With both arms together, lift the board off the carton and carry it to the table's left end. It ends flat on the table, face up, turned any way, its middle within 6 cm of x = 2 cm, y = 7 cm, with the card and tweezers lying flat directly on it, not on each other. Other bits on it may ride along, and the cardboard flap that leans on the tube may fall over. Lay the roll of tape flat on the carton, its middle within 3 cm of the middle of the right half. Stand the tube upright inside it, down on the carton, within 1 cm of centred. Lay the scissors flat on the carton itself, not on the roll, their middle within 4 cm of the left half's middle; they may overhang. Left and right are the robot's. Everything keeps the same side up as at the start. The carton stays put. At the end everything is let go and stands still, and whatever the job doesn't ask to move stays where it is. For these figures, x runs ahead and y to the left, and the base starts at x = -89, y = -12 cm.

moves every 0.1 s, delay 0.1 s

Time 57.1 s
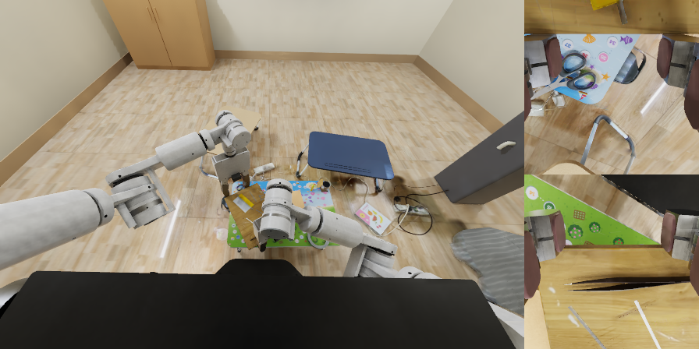C554 R514709306502600499410502457101e581631280 L468706373499600500410500456101e413601314 E500554

R486500495500505501500e497493508 L502501500500505499500
R488499497501504500500 L501501500500505499500
R487500495501505500500 L500502500500505500500
R486500495500505500500 L500502499499505500500
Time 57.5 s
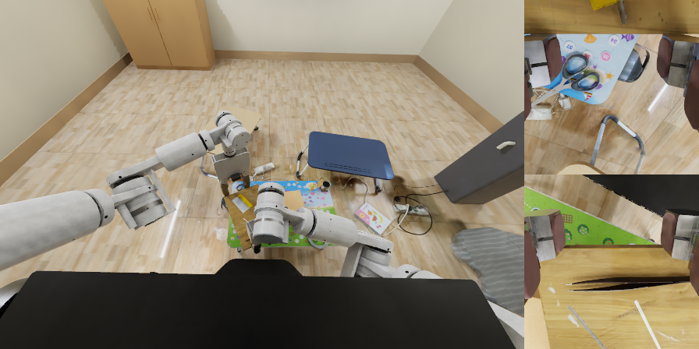C554 R509709304502600499407502464101e578629281 L468706374500600501407500462101e413602314 E500554

R486499495500505501500e495493507 L501501499499505500500
R486499495501505501500e496491509 L501501500500505500500
R488500498501504500500 L501501500500505500500
R487500497500505500500 L501501499500505500500
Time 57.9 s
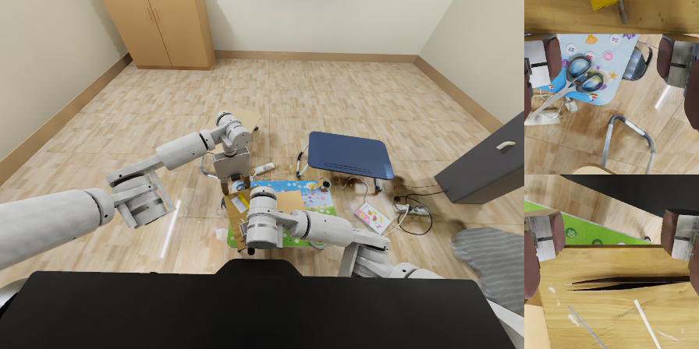C554 R504709302501600499405501470101e575627282 L468707374500600500405500469101e413601314 E500554

R486499496500505500500 L501502499500505500500
R486499495500504500500e492491507 L501502499500505500500
R486500496501504500500e494489510 L501502498499504500500
R488501499501504500500 L501502499499504499500e503504497
